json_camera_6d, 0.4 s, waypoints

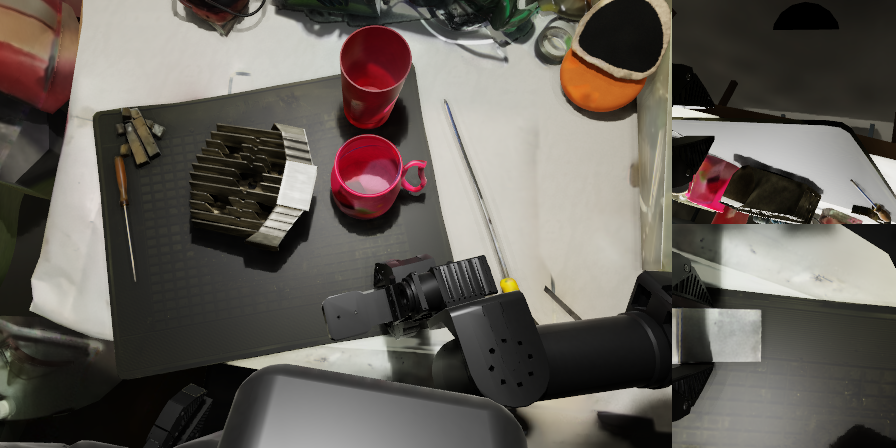R 78 115 834, -13 23 97, -25 -95 19, 52. L -195 247 791, 44 -68 58, -9 -68 -73, 26. Camera 856, 1 -20 -98
{"right": {"position": [0.078, 0.115, 0.834], "rotation": [-0.960, 0.218, -0.176, -0.251, -0.949, 0.190], "gripper": 0.052}, "left": {"position": [-0.195, 0.247, 0.791], "rotation": [-0.892, -0.267, 0.364, -0.094, -0.679, -0.728], "gripper": 0.026}}

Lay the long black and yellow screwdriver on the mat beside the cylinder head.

{"right": {"position": [0.094, 0.104, 0.796], "rotation": [-0.916, 0.363, -0.171, -0.389, -0.909, 0.150], "gripper": 0.060}, "left": {"position": [-0.195, 0.248, 0.791], "rotation": [-0.892, -0.266, 0.365, -0.094, -0.681, -0.727], "gripper": 0.026}}
